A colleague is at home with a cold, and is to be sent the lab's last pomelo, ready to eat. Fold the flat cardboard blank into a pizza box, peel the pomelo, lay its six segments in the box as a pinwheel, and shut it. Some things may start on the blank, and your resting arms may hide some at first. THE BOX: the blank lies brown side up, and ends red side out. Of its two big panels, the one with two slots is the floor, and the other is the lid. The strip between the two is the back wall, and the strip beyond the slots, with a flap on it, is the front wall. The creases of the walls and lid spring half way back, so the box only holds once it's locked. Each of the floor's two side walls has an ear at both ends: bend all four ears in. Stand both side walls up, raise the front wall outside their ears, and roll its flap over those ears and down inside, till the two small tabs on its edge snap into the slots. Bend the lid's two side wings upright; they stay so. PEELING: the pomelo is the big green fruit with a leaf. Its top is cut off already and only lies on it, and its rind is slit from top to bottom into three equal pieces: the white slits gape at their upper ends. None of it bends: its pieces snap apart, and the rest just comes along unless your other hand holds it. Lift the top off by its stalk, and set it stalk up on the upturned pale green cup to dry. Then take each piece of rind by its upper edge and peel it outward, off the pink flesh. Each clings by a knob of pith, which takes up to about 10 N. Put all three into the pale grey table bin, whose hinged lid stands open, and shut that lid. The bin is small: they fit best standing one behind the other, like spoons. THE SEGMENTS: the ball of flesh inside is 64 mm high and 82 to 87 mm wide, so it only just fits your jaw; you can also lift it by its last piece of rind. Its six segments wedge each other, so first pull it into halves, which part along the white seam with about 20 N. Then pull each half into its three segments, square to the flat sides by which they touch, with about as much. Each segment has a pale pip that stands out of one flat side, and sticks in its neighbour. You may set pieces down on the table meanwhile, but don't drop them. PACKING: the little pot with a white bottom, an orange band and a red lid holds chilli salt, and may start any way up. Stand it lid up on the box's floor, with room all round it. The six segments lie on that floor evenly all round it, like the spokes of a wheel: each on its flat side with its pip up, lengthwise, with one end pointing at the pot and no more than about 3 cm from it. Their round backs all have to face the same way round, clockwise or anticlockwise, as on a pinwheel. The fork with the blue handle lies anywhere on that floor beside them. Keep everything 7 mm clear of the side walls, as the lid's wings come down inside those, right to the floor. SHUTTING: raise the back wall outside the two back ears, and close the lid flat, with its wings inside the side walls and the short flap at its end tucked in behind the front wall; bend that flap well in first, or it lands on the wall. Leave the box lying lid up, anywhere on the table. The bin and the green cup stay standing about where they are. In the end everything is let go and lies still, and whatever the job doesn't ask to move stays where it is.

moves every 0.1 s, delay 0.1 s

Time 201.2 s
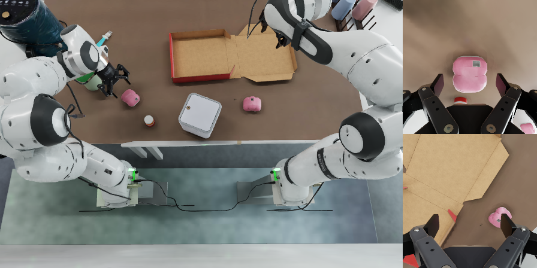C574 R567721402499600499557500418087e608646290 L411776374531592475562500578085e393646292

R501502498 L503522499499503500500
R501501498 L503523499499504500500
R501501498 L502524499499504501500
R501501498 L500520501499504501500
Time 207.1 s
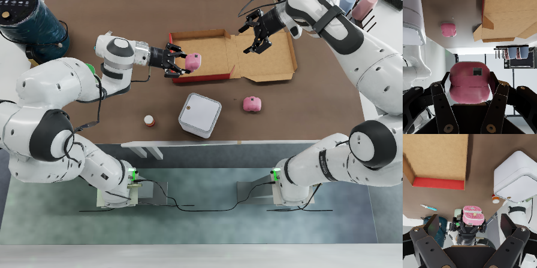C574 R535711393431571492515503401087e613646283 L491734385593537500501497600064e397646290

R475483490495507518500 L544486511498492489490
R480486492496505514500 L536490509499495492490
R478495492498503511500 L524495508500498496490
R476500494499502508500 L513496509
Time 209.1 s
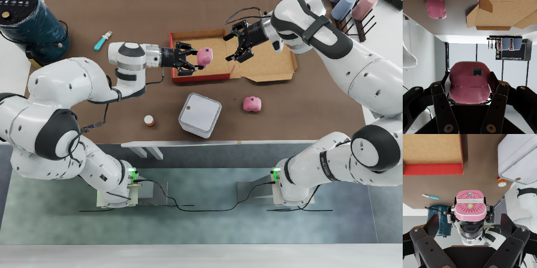C574 R520716388421561494506498400087e613646283 L503730387596527507492501600064e400646292

R490497504502498504500 L502500501
R490497504502498504500
R490497504502498504500
R490497504501498504500
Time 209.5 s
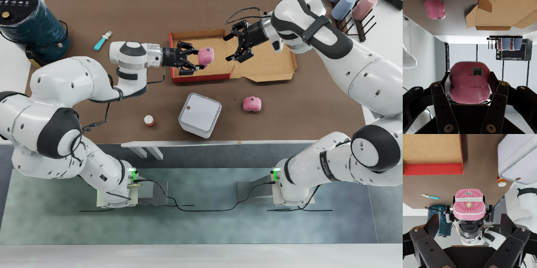C574 R520716388421561494506498400087e613646283 L503730388596527507492500600064e401646293

R490497504501498504500 L500498500
R491498505501499504500 L500498500
R492498505501499504500
R492498505501499503500
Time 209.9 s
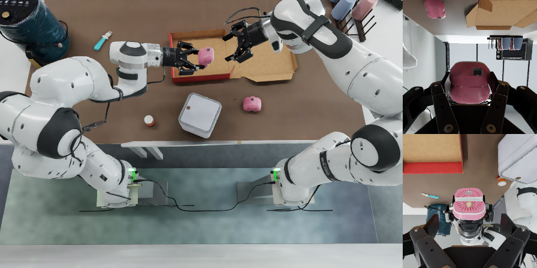C574 R519716388421561494507499400087e613646283 L503730388596527507493500600064e401646293

R493498505501499503500
R493498505501499503500
R493497505501499503500
R493497505501499503500
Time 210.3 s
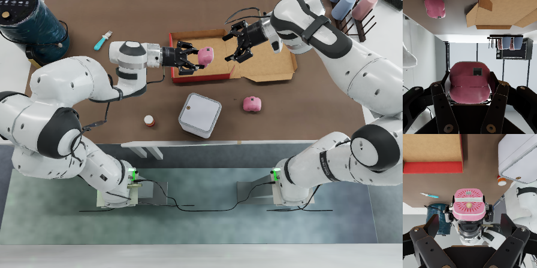C574 R519716388421561494507499400087e613646283 L503730388596526507493500600064e401646293

R493497505501499503500
R493497505501499503500
R484506504501499502500
R477515504501499500500
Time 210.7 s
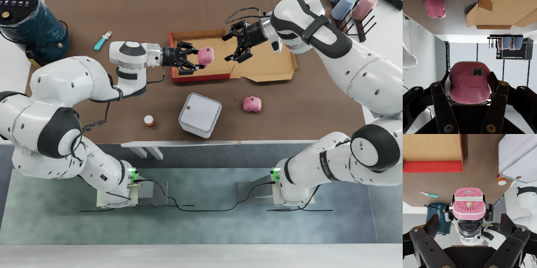C574 R518715388420560494507499400087e612646284 L503730388596526507493500600064e401646293

R474521503
R473522502
R475519501
R478515501
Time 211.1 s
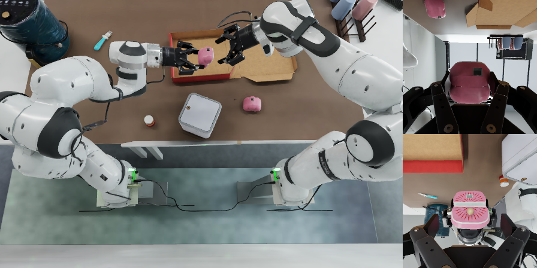C574 R511722388421561494508499400087e610646288 L503730388596526507493500600064e401646293

R482510502
R486506502
R490502503
R493499503
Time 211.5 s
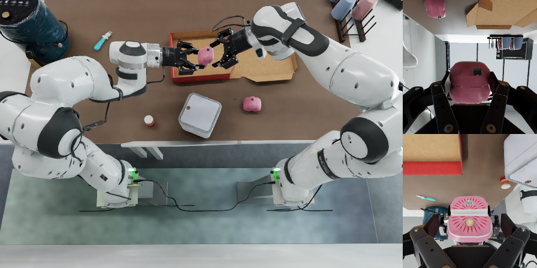C574 R507726387421561493508499400087e607646290 L503730388596526507493500600064e401646293

R495497504
R496497504
R496497503
R496497503
R496497503501499500460
R496497503501499500460
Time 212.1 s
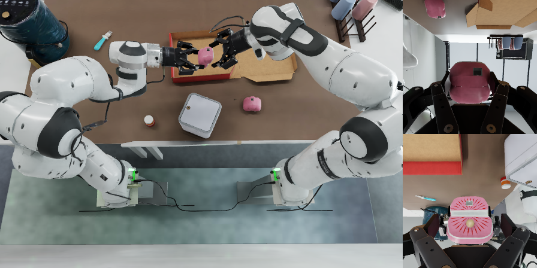C574 R507726387421561493508499400087e607646290 L503730388596526507493500600064e401646293

R496497503501499500460
R496498503501499500460
R496498503501499500460
R496498502500499500460
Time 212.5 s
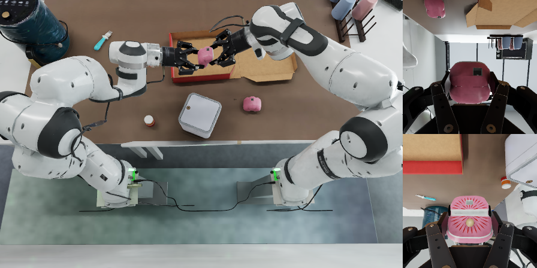C574 R507725388421561494508500400064e607646290 L503730388596526507493500600064e401646293

R497498502500500500460
R497498502
R497498502
R497498502
R497498502
R497498502
R497498502
R497498501 L501500498
R498499501 L502500498
R502497501 L498501497
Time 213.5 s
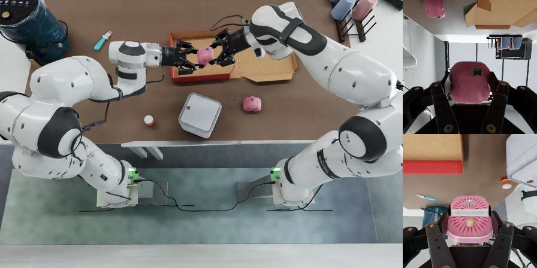C574 R506725388421561494508500400064e606646290 L503730388596526507492500600064e401646293

R506496501 L495503497
R509495501500500499490 L492504496
R512494501 L489504496
R515493501500500494490 L488505496
R517493501501500490490 L487506496
R518493501500501487490 L486507496
R519492501500501486490 L486508496
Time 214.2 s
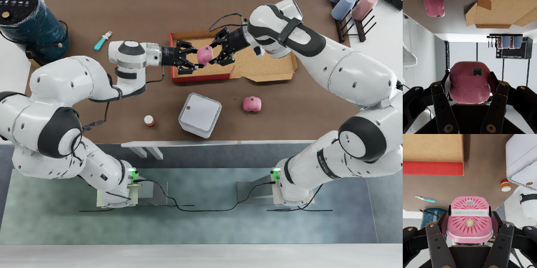C574 R506725388424565493510501400064e606646290 L502729388596525507493500600064e401646293

R521492502500502485490 L485508496
R523493502500502483490 L484509496
R525492501500502482490 L483510495
R527492502500503482490 L481511495
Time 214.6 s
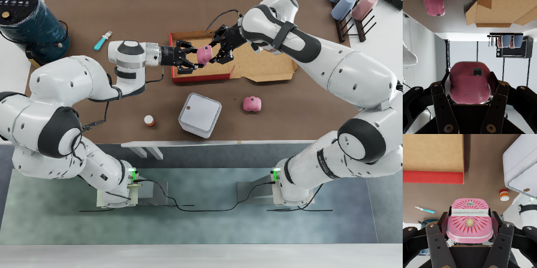C574 R507723388434575494511501401064e605646290 L502729388597525507493500600064e401646293

R529492502500503487490 L477513496
R532492503500503491490 L472515496
R534493504499503495490 L472515496
R536493503499502496490 L474514496
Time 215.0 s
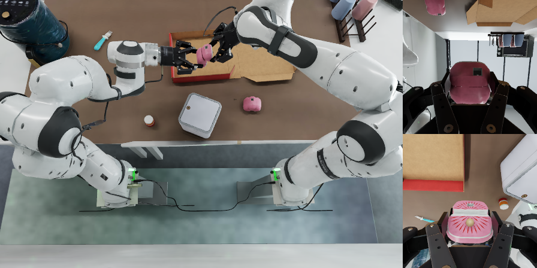C574 R508722389442581495510502401064e605646289 L501729388597524507493500600064e401646293

R532495498498502496490 L482507495
R528495494499501496490 L486500494
R527495492499501497490 L486497493
R527495492499501497490 L484494494
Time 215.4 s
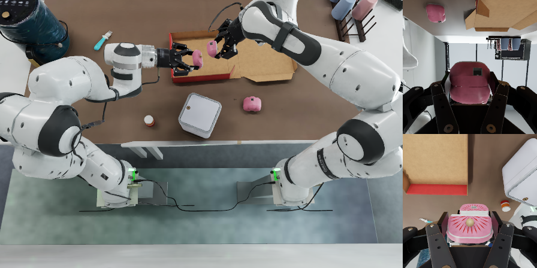C574 R513721391443582496509501400064e605646289 L497732389596526507492500600064e400646293

R527496491499501497490 L485493494
R525497491499500497490 L487493493
R522499490499500497490 L490494493
R521500490499500497490 L491495493
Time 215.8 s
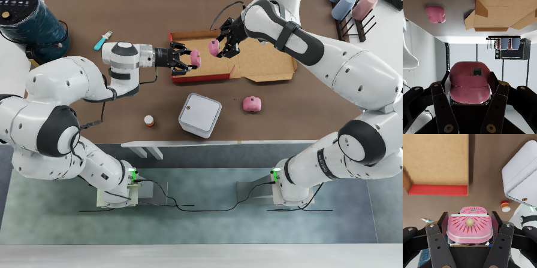C574 R514720392443582496509502400064e606646288 L496732389596526507493499600064e400646292

R520500490499500497490 L492496493
R520500490499500497490 L492497494
R520500491 L492497494
R520500491 L492497494
R520500491 L492496494
R520500491 L492496494
R520500491 L493496494
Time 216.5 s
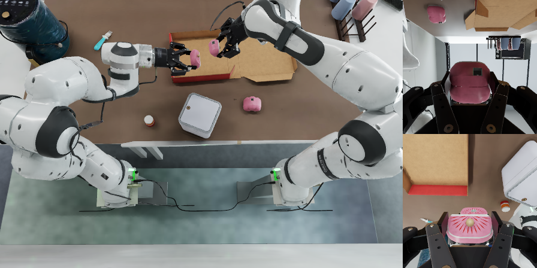C574 R515720391444583496509501400064e606646288 L495732388596526507493499600064e399646292

R518499491 L494496495
R513499492 L494497496
R507500493 L494497496
R503502495 L495497496
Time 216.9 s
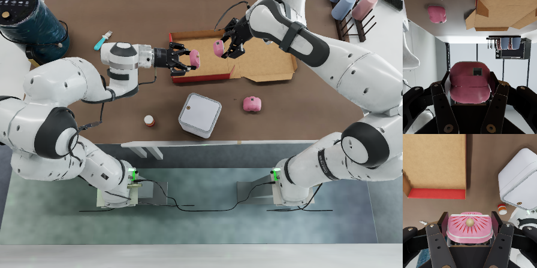C574 R519719390445583496510501400064e608646287 L495731388596526507493499600064e399646291

R501503497 L495497496
R501503498 L495497496
R501502498 L495497496
R500502499 L495497496
